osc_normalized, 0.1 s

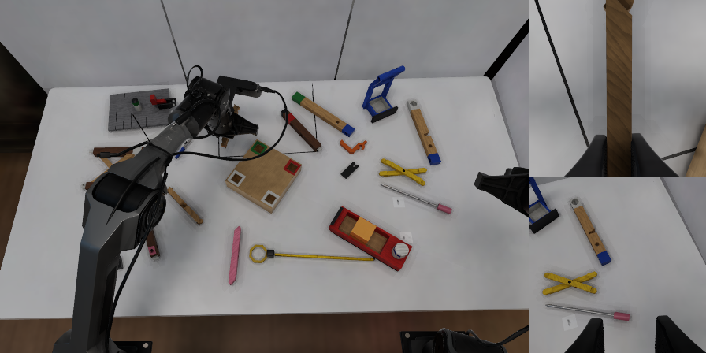R 239 -378 318, 66 -22 -72, -31 -95 1, 28. L 500 96 60, 24 -6 -97, -28 -96 -1, 11. Camera 1 4 861, 43 1 -90, -3 -100 -2

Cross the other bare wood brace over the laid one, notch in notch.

[0.000, 0.000, 0.000, 0.000, 0.000, 0.000, 0.43, -0.112, 0.082, 0.042, -0.005, 0.018, -0.095, 1.00]
